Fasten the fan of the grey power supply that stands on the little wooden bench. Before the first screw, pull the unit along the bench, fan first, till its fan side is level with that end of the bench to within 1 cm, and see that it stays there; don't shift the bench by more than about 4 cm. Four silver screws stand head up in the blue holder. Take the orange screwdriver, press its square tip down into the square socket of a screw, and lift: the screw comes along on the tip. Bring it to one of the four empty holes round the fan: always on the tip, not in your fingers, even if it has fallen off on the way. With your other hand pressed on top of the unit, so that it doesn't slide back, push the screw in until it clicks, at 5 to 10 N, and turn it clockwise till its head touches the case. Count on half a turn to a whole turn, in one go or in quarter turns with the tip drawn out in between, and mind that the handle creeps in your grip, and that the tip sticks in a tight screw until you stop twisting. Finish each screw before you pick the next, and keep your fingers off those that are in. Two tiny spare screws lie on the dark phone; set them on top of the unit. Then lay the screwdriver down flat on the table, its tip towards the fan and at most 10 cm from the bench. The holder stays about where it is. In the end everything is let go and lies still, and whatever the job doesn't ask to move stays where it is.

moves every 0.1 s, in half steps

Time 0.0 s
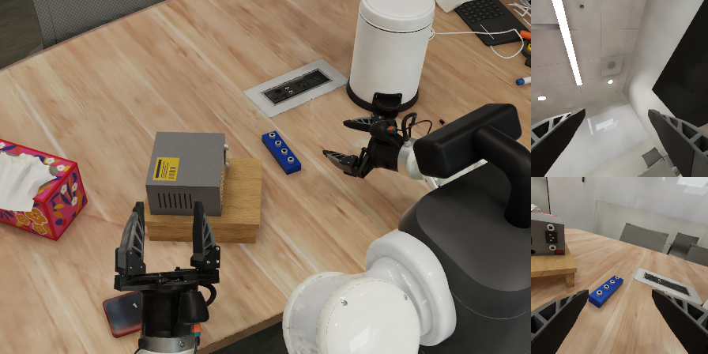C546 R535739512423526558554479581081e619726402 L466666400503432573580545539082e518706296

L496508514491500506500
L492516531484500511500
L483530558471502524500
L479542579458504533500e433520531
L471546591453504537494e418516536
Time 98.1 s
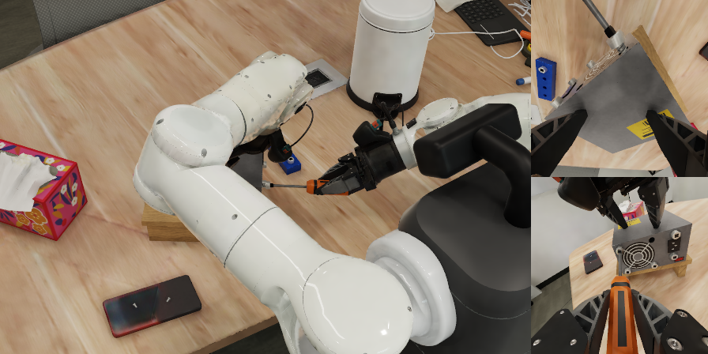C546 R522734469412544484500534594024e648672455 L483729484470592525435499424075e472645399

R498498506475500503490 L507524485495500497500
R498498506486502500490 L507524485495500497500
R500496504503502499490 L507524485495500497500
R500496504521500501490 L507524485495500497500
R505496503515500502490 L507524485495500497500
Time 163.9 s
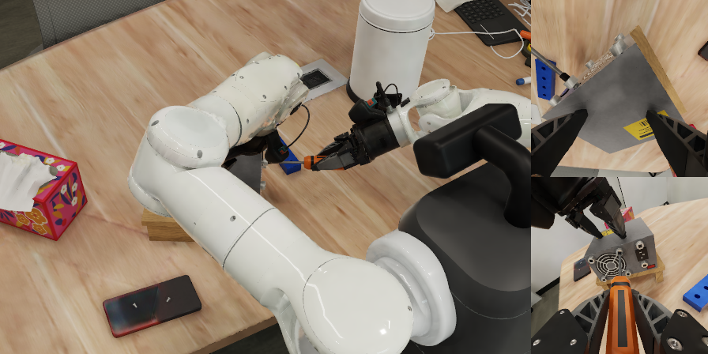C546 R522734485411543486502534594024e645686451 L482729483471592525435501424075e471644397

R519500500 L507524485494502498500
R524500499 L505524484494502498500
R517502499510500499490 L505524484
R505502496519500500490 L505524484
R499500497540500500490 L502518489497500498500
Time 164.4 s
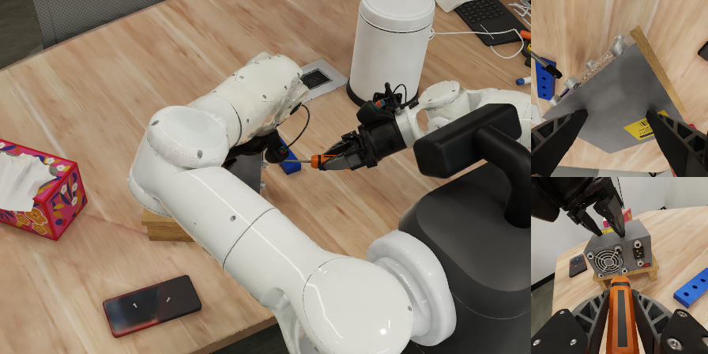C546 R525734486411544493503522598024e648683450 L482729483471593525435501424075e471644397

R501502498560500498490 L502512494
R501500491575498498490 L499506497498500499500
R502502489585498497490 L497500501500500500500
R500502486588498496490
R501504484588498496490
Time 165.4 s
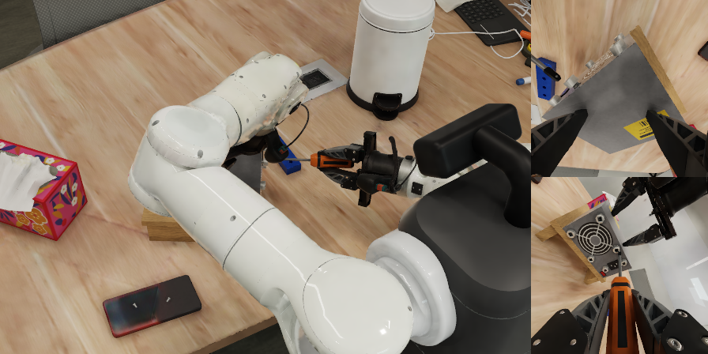C546 R525732487412519545501409541024e652686444 L482729483472593525435501424075e471644397

R502510497517500499490
R502506497508500498490
R502506497
R501504498
R502504497
R502504497
R501504498
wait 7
R498500496 L500510496
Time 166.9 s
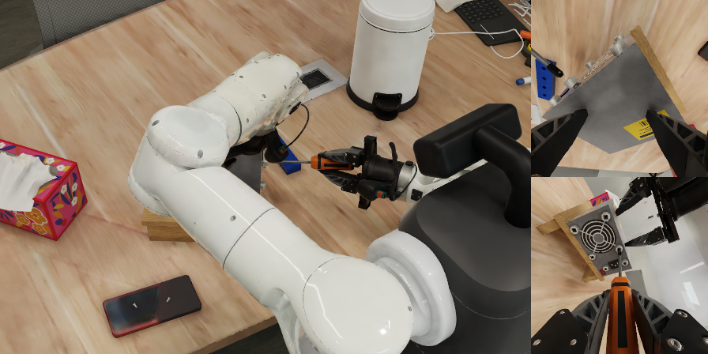C546 R525733487413517546501406535024e652687444 L482729483472593525435501424075e471644397

R494500494 L503516492497500498500
R492500497 L506520487
R491498499 L507526485494502498500
R492498502 L507526485494502498500
R493498503 L505524484494502498500
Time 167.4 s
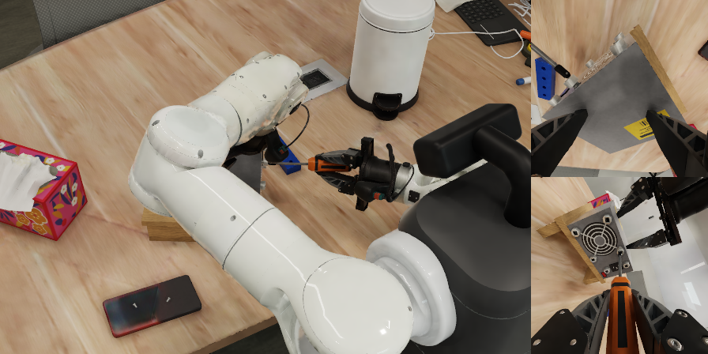C546 R523733486412517545500407536024e651688444 L482729483472593525435500424075e471644397

R492498502 L505524484
R492498502 L507524485
R494498501 L507524485
L505524484
L505524484
L507524485
L507524485
L505524484
L505524484
L507524485
L507524485
L505524484
L505524484
L507524485
L507524485
R497500501 L505524484
R493500500 L505524484
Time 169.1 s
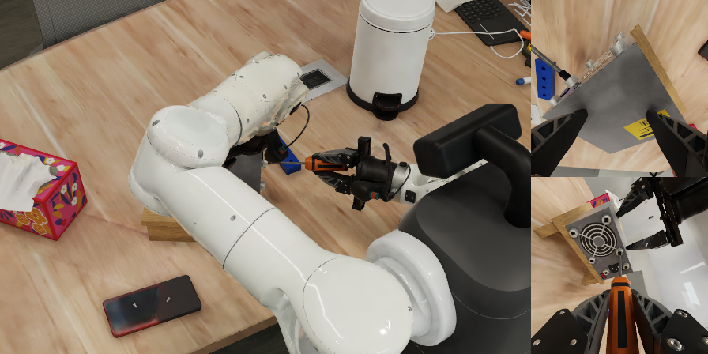C546 R522733486413517545500407536024e650689444 L482729483471593525435500424075e471644397

R494502501490500501490 L507524485
R498502499483500501490 L507524485
R500500500466500502490 L505524484
R501500498450500501490 L505524484
R500500500442500501490 L507524485
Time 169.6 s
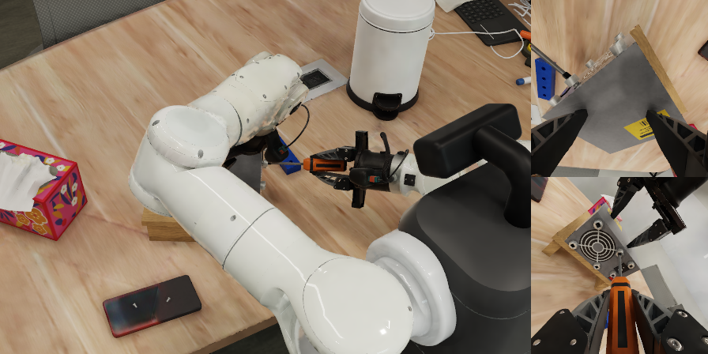C546 R521734486412529539502422563024e651687445 L482729483471593525435500424075e471644397

R500500500440500502490 L507524485
R500498500440500502490 L505524484
R500498500441500503490 L505524484
R500498500440500505490 L507524485
R500500500438500504490 L507524485
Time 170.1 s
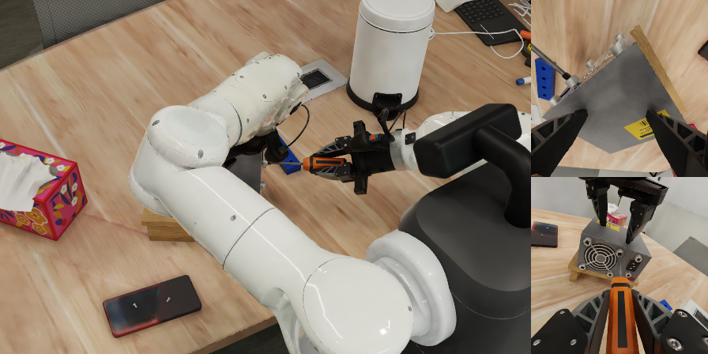C546 R521734485411543517504470595024e650685447 L482729483471593525435500424075e471644397

R500500500440500502490 L505524484
R500498500440500502490 L505524484
R499498502440500502490 L507524485
R499500502440500502490e473530505 L507524485
R499500502451500502490e476528501 L505524484
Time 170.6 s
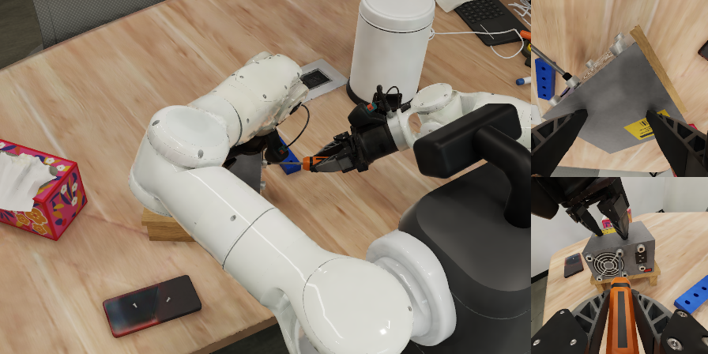C546 R521734484411544492503525597024e646688449 L482729483471593525435500424075e471644397

R499500502460500503490 L505524484
R500500500471500501490 L507524485
R500500500480500502490 L507524485
R500500500502500501490 L505524484
R502502501519500500490 L505524484
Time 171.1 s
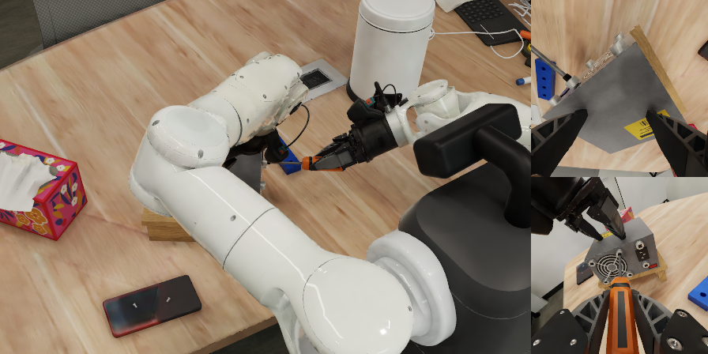C546 R520734484410542486503538592024e643691449 L482729483471593525435500424075e471644397

R506500499514500500490 L507524485
R511500498 L507524485
R518500497 L505524484
R524500499 L505524484
R517500499509500501490 L507524485
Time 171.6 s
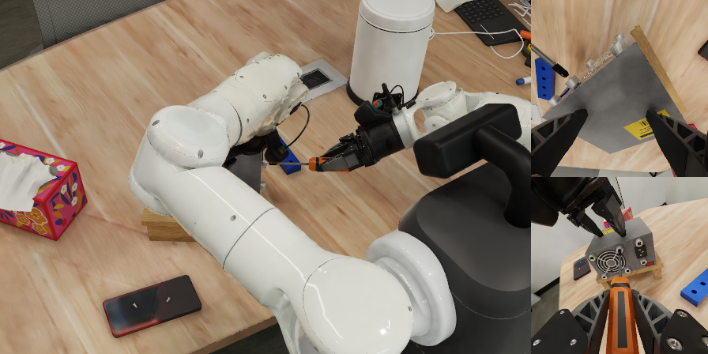C546 R524734484410543488503533594024e647688448 L482729483471593525435500424075e471644397

R504500500519500500490 L507524485
R501500498542500498490 L504518490497500498500
R503498499560500498490 L502512494
R501498491576498496490 L499506497498500499500
R499502490586498495490 L497500501500500500500
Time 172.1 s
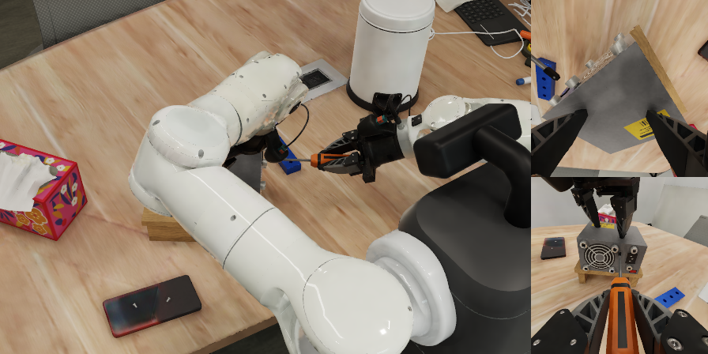C546 R525733487412545514504478598024e652684446 L482729483472593525435500424075e471644398

R498500485588496496490
R500502486588498496490
R499502487579498498490
R499506487572498498490
R499506490559500497490
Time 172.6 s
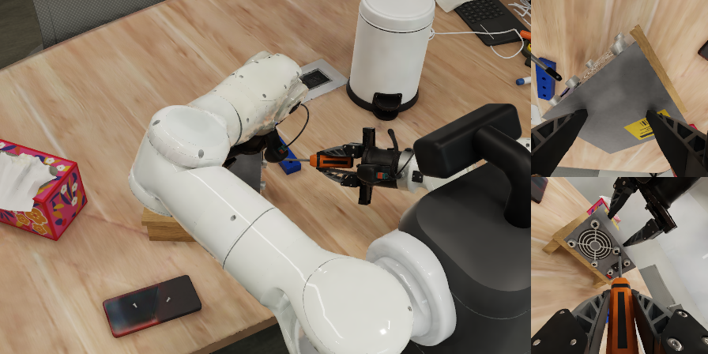C546 R524732486412525541502416554024e653686443 L482729483472593525435500424075e471644398

R502510494544500497490
R502506497530500498490e497522486
R503508499515500498490e499516487
R502504501507502500490
hold
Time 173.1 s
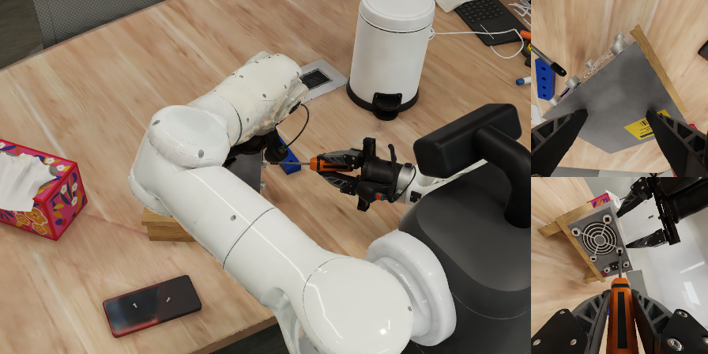C546 R524733486413517546501407536024e652690441 L482729483472593525435500424075e471644398

hold
hold
hold
R498498499504500500490 L500508496
R497496498510500499490 L503516492498500499500
R496500500507500500490 L506520487494502498500
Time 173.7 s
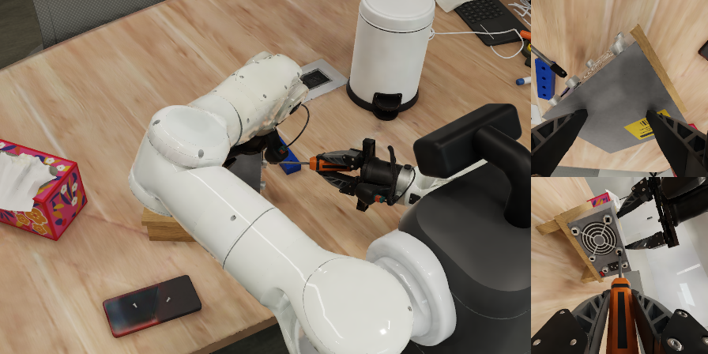C546 R524732486413515547501405532024e652691441 L482729483471593525435500424075e471644398

R494502498 L507526485494502498500
R493500500 L507524485
R493500500 L507524485
R493500500 L505524484495500497500
R493500500 L505524484495500497500
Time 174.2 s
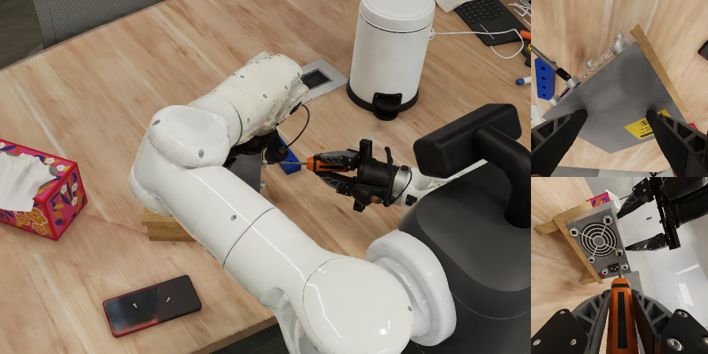C546 R522732486413514547501405531024e651692441 L482729483471592525435500424075e471644398

R494500501 L507524485495502497500
L507524485495502497500
L507524485494502498500
L507524485494500498500
L506524487495500497500
L506524487
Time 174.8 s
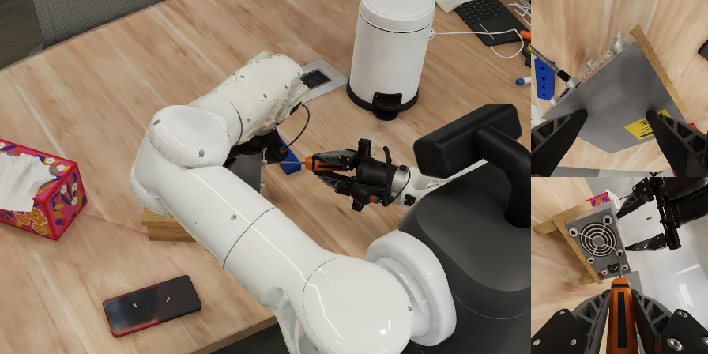C546 R522733486413514547501405531024e651692441 L482729483471593525435500424075e471644398

L507524485
L507524485495502497500
L507524485495502497500
L507524485
L507524485
L507524485
L507524485
R496500500 L507524485
R493502500 L507524485
R496500500491500499490 L507524485
R498500499481500500490 L507524485
R500498500464498501490 L507524485
